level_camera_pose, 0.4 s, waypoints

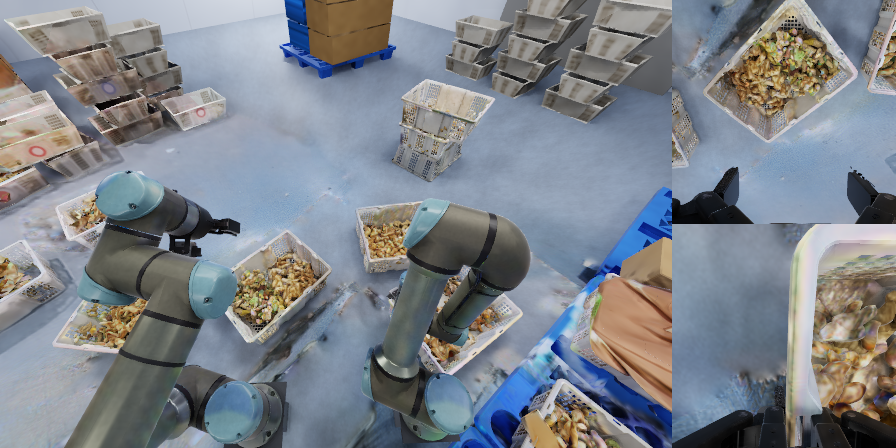R 276 1086 331, 10 98 -18, 86 0 50, 15. L -318 535 407, -3 89 45, -100 -2 -3, 88. Camera 1238, -1 78 63, 100 1 0
R569771333510598482586500550015 L420634352497589545400498497088

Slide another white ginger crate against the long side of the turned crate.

R568771334510598482587500549000
